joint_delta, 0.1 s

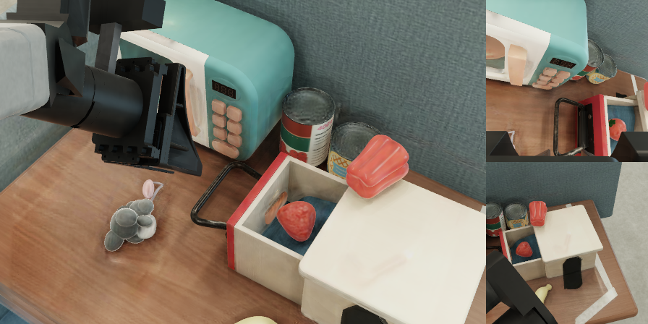R joints 31 91 58 -26 37 8, 338 94 107, 66 -29 -69, 5 -90 43, 36. Camera 16 -193 611, 55 35 -76, 54 -84 0

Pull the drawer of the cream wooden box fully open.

done
